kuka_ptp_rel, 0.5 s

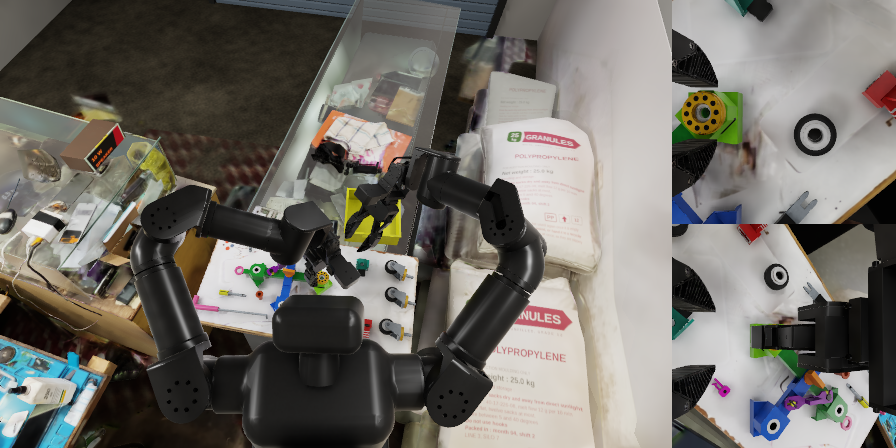R joints -135 -34 147 -93 -67 -19 68, 408 -98 130, -34 46 -82, 81 59 0, 47. L joints -120 22 -110 -124 31 38 -63, 338 -4 58, 1 0 -100, -59 81 -1, 47. Camera -159 -7 1091, 55 -3 -84, -2 -100 3

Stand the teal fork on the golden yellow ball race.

R: PTP_REL {A1 2.55, A2 2.25, A3 -1.40, A4 2.76, A5 11.45, A6 -9.40, A7 -0.66}
R: GRIP(48.0)
L: PTP_REL {A1 -0.79, A2 0.38, A3 0.66, A4 0.00, A5 0.41, A6 -0.25, A7 -0.92}
L: GRIP(48.3)
